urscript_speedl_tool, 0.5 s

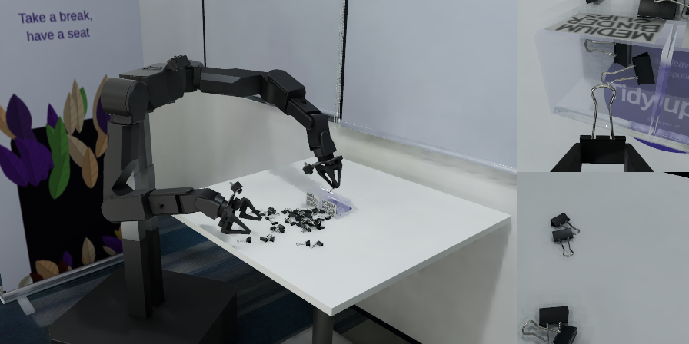R -17 733 1538, 88 34 -32, -34 0 -94, 99. L 270 702 1802, 34 91 -22, -52 38 76, 23. Camera 802, 0 34 94, 100 0 0

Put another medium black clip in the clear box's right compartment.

speedl(in_tool([0.000, 0.000, 0.000, 0.00, 0.00, 0.00]), a=5) # right
rq_move(2) # right
speedl(in_tool([0.034, -0.042, 0.032, 0.01, 0.00, 0.01]), a=5) # left
rq_move(206) # left
